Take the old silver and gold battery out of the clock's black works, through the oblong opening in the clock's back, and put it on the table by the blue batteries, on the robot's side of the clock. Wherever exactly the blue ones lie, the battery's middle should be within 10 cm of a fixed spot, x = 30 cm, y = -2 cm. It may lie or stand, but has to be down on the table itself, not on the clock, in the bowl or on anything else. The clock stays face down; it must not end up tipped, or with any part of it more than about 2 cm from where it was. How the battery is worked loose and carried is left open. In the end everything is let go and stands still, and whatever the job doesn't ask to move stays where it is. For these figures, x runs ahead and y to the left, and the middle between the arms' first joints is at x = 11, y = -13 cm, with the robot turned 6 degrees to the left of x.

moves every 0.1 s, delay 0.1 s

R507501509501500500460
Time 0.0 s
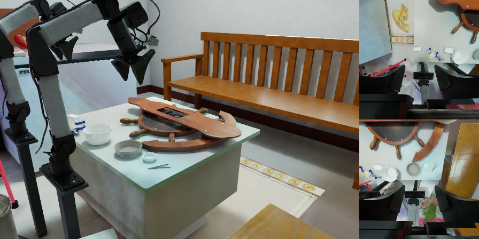C521 R462558492533589531570499428087 L364555592534587536572501431087

R514501518503500499460
R523504529504501499475
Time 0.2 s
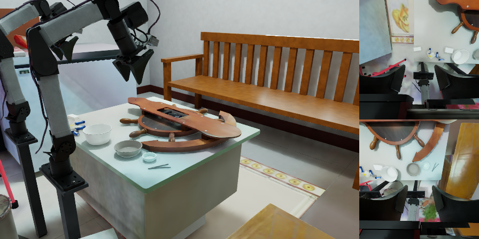C521 R463558492532589531570499428060 L364555592534587536572501431087

R528504537506501498500
R526501534506501497500
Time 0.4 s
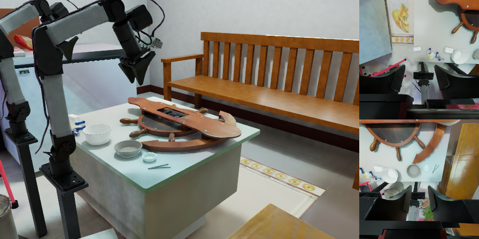C521 R466560496531590531570500429047 L364555592534587536572501431087

R525502535507501497500
R525502538508501497500
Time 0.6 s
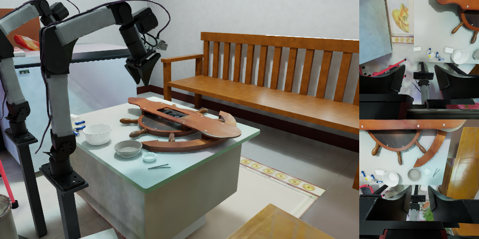C521 R471563502531589532570501429046 L364555592534587536572501431087

R527504542508501497500
R527507545508501498500
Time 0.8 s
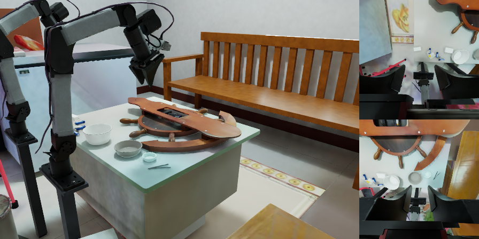C521 R473564506532589534570502429046 L364555592534587536572501431087

R526508546509501498500
R525508545509501498500
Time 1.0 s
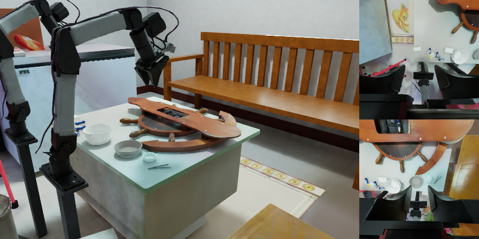C521 R477566512532588535570503429046 L364555592534587536572501431087

R524508546509501498500
R524508547509501498500
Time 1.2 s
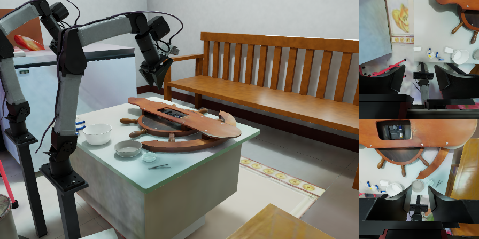C521 R481569517532587537570505428046 L364555592534587536572501431087

R522510547509501498500
R520512547509501498500
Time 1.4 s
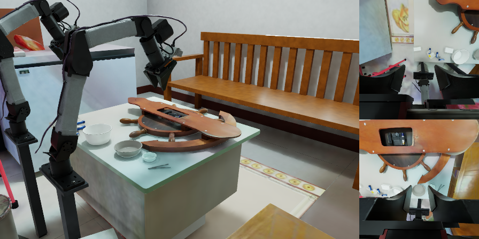C521 R484572523532586539570506428046 L364555592534587536572501431087

R519513547509501498500
R519512548509501498500
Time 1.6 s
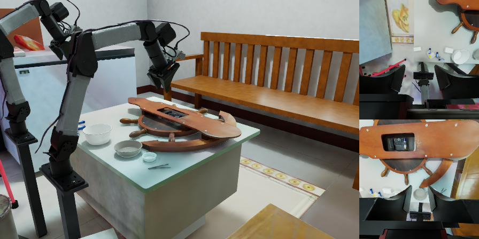C521 R486576529532586540569507428046 L364555592534587536572501431087

R518513548509501498500
R517515548509501499500
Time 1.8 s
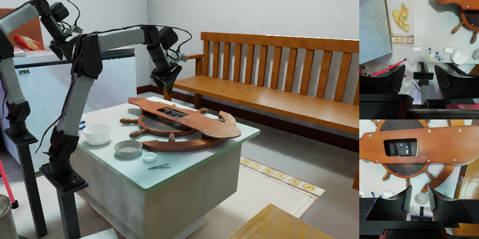C521 R489579535533585542569509428046 L364555592534587536572501431087

R515516547509501499500
R514517547509501499500
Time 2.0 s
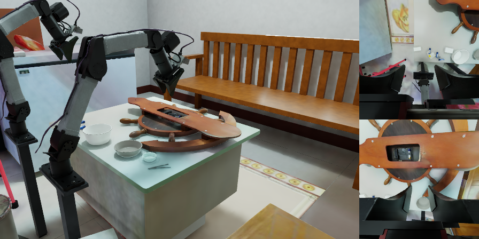C521 R491584543533584544569511428046 L364555592534587536572501431087

R512518547510501499500
R511518548510500499500
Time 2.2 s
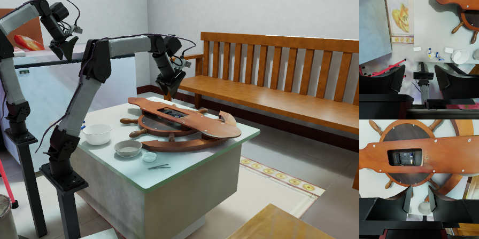C521 R493587547533583545569512428046 L364555592534587536572501431087

R510519548510500499500
R509520549510500499500
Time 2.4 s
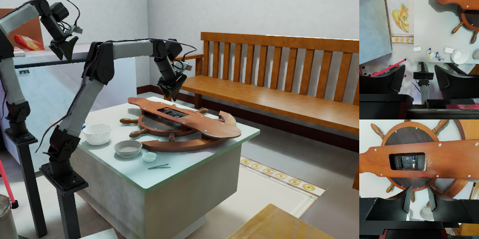C521 R494591552532582547569514429046 L364555592534587536572501431087

R507520546509500500500
R505511535508500500500
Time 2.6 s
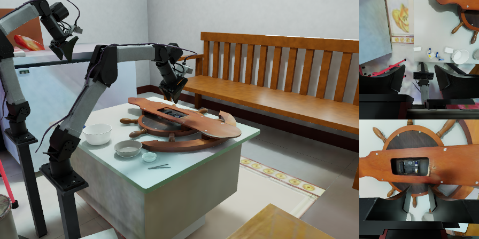C521 R495596558532581549569515429046 L364555592534587536572501431087

R504508532508501500500
R504506528508501499500
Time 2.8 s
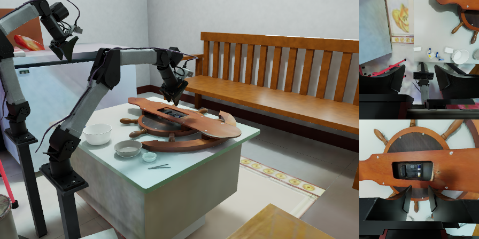C521 R495599562532581550569517429046 L364555592534587536572501431087

R504507529507500499500
R502509527506500500500
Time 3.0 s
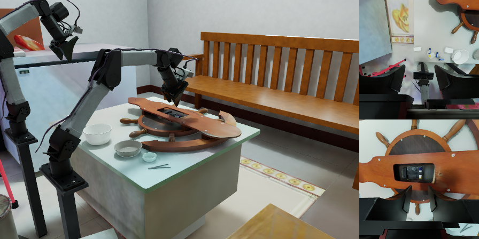C521 R495600565532579552568518429046 L364555592534587536572501431087

R502509525506500500500
R501507521505500500500
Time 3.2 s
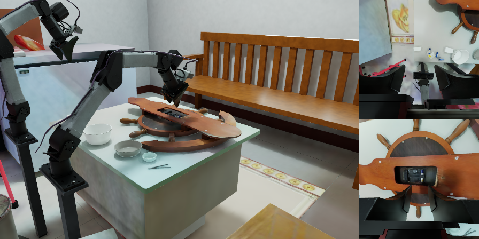C521 R495603567532579552568519430046 L364555592534587536572501431087

R501504520505500500500
R501502517505500500500
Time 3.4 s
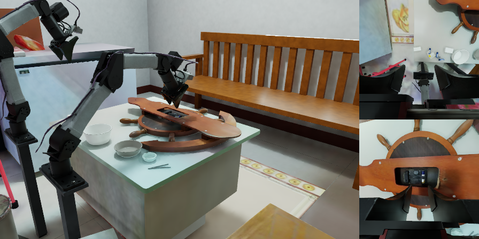C521 R495604569532579553568520430046 L364555592534587536572501431087

R502499511504500499500
R502498506
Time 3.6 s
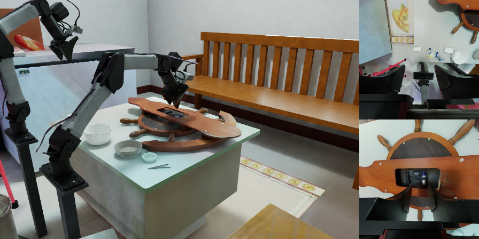C521 R496604570532578553568520430046 L364555592534587536572501431087

R502498502502500499500
R502498500
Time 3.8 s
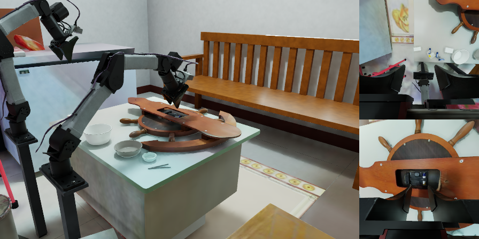C521 R496605570532578554568520430046 L364555592534587536572501431087

R502496501
R501494502
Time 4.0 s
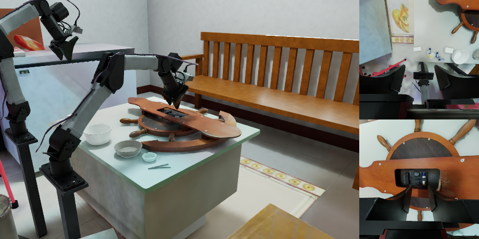C521 R496605570532578553568520430046 L364555592534587536572501431087

R501494503
R501494503
R501494503
R501494503
R501494503
R501494503
R500494503
R500494503
R500494502
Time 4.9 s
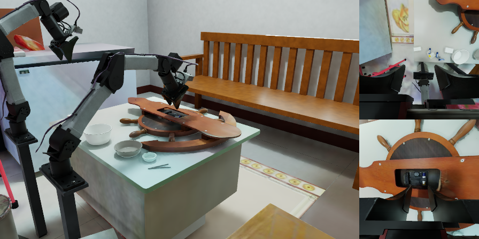C521 R496605570532578554568520430046 L364555592534587536572501431087

R500494502
R500495502
R505505505
R510515508501501500500
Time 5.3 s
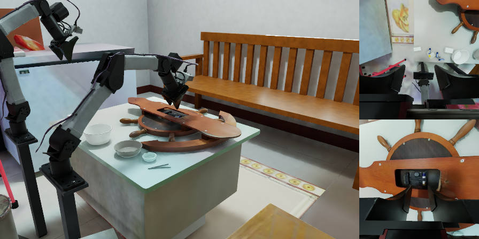C521 R496605570532578554568520430046 L364555592534587536572501431087

R512525509
R514534510501500501500
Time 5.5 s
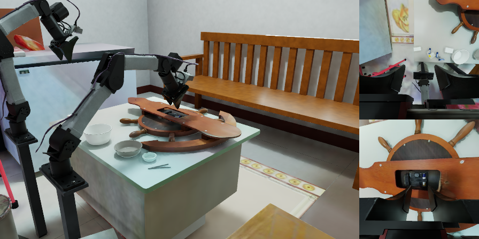C521 R497606571533577554568520430046 L364555592534587536572501431087

R511537506499499503500
R508534502498498503500
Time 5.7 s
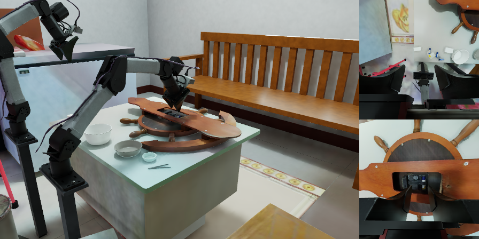C521 R497611572532578554568520430046 L364555592534587536572501431087

R506524500498499503500
R504516500498498502500
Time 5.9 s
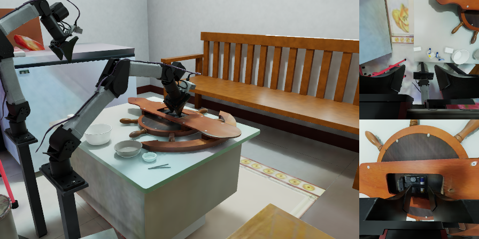C521 R498616572530580552568521429046 L364555592534587536572501431087

R499517498496499503500
R493524493494500504500
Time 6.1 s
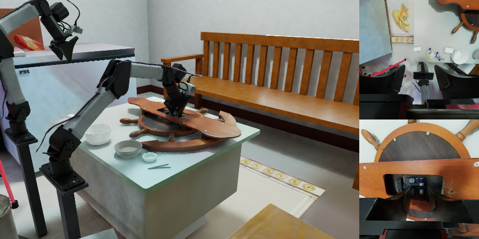C521 R498618572530580552568521429046 L364555592534587536572501431087

R489531488491500506500
R488536485489500507500
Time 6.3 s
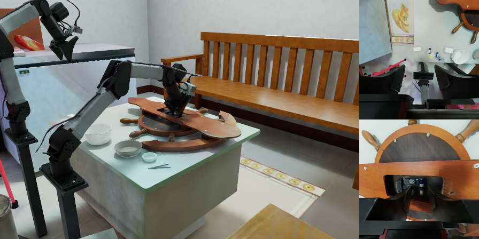C521 R499618573530580552568521429046 L364555592534587536572501431087

R477535493491498510492
R464538500492496513492
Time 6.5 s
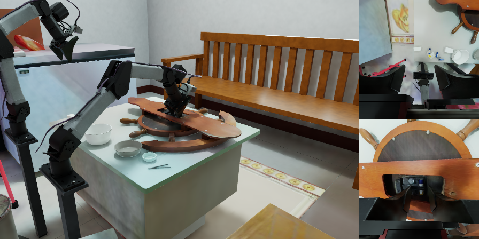C521 R498619572529580552568521430045 L364555592534587536572501431087

R461539502492496514495
R465540498491496513492
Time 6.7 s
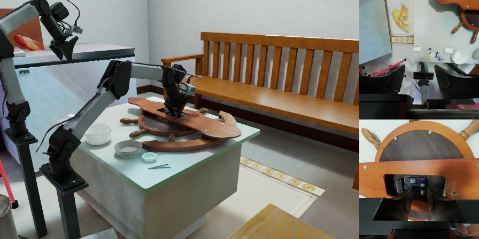C521 R498619573529580553568522430039 L364555592534587536572501431087

R466540497491496513492
R467540496491496513486
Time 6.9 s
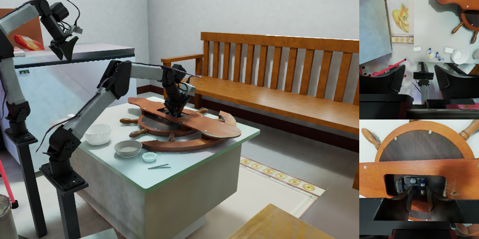C521 R497619573529580553568522430035 L364555592534587536572501431087

R469540494491496513492
R470540493491496513486
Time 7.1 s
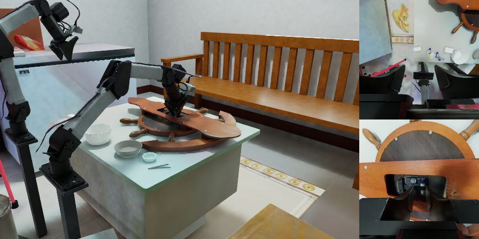C521 R498618573529580553568522430030 L364555592534587536572501431087

R470541493491496513490
R469541493491496513488
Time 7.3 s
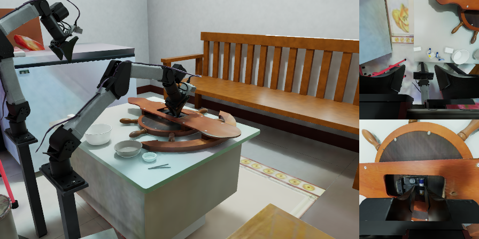C521 R498618573529580552568522429023 L364555592534587536572501431087

R468541494491495513492
R481538487491497510507
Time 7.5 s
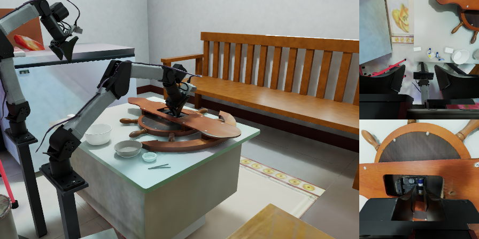C521 R499618572529580552567522429018 L364555592534587536572501431087

R493534481490499507510
R497532479490500505507
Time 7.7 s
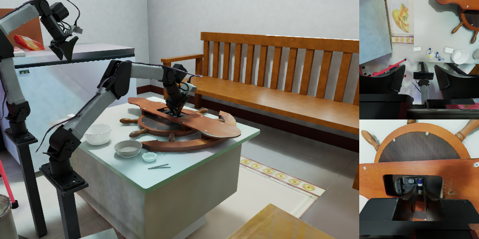C521 R499618572529580552567522429022 L364555592534587536572501431087

R495530483491500505516
R491528489491500504516
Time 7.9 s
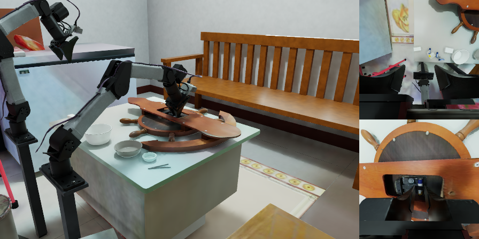C521 R499618572529580552567522429029 L364555592534587536572501431087

R477532496492498508506
R465537502492496512500
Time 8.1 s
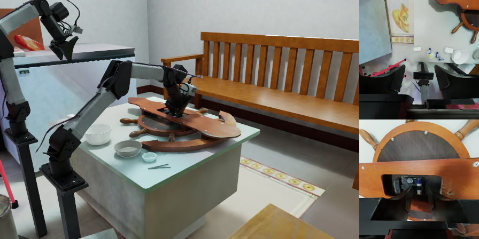C521 R499619572529580552567522429041 L364555592534587536572501431087

R458540505492495514500
R461540502491495513492
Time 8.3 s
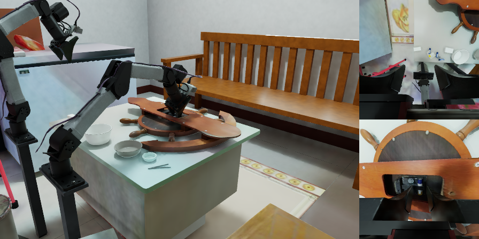C521 R498619573529580553568522430039 L364555592534587536572501431087

R467540497491496513492
R468540496491496513487
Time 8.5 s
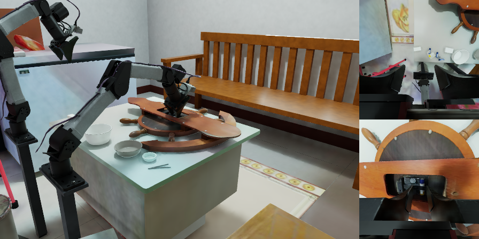C521 R497619573529580553568522430035 L364555592534587536572501431087

R470540494491497513492
R471540493491496513486
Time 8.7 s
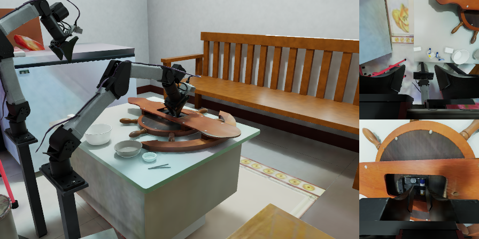C521 R497618573529580553568522430030 L364555592534587536572501431087

R471541492491496513489
R470541493491496513475
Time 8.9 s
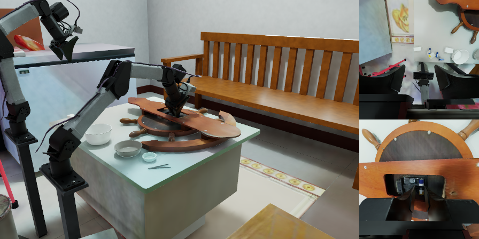C521 R498618573529580553568522430023 L364555592534587536572501431087

R469541494491495513480
R478537492491497510487
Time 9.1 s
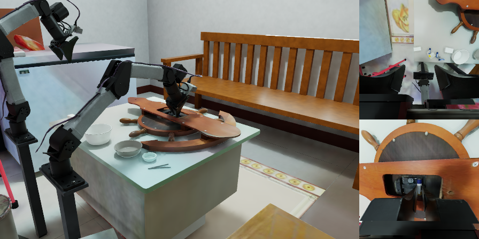C521 R499618572529580553567522429014 L364555592534587536572501431087

R488531489491499506487
R495528487491500504487
R496527486491500504490
R499513492495500501490
R502498499499499499490
hold
R501499499
R501500498
R502500498
R502500498
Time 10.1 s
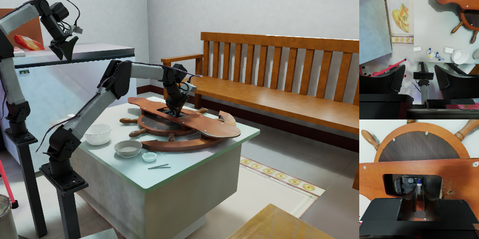C521 R499618572529580553567522430014 L364555592534587536572501431087

R500500500500500500490
R499499501
R500488501502500498490
R502476501503500497490
R502469501504500496490
R502461502506500495490
R502452502507500494490
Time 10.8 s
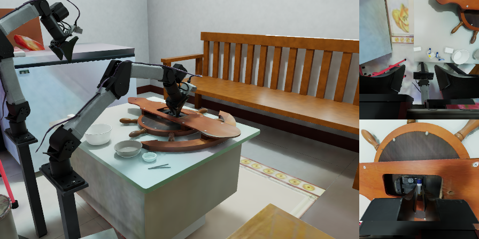C521 R499618572529580553568522430014 L364555592534587536572501431087

R502444502508500493490
R495440503509497492490
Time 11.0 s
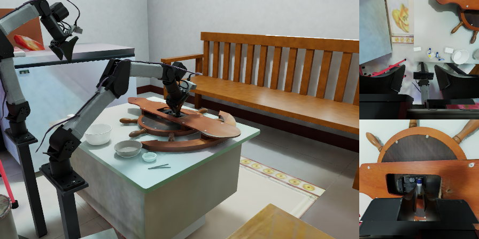C521 R499614572530578554568522430014 L364555592534587536572501431087

R488440504509495492490
R475450499506490492490
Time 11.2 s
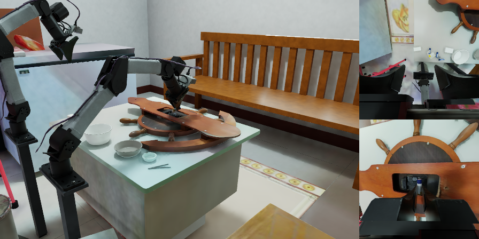C521 R499607572532576557569522431014 L364555592534587536572501431087

R464460498504486493490
R456469498503484494490
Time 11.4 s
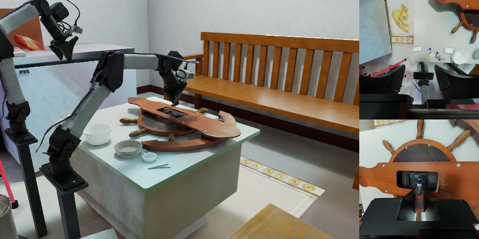C521 R496602571532574558572521433014 L364555592534587536572501431087

R454475500503482494490
R454478498503481494490
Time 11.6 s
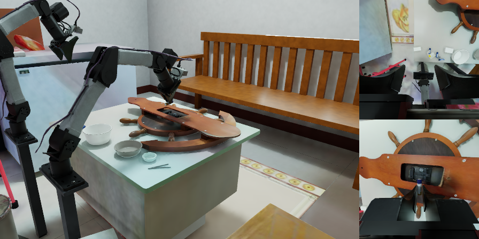C521 R488600569529575560577519439014 L364555592534587536572501431087

R458480498503482494490
R457480498503482494490
